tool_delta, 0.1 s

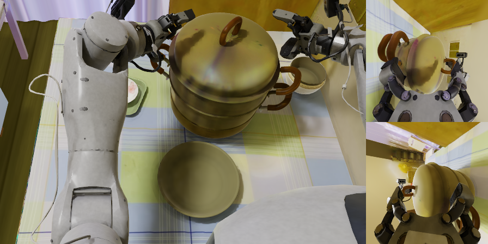R 287 574 660, -73 33 60, 46 88 8, 121. L 39 574 625, 61 43 67, 52 -85 7, 118. Camera 852, 8 83 55, 100 -10 0

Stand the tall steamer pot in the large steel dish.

R494506508500500500500 L491494513500500500502
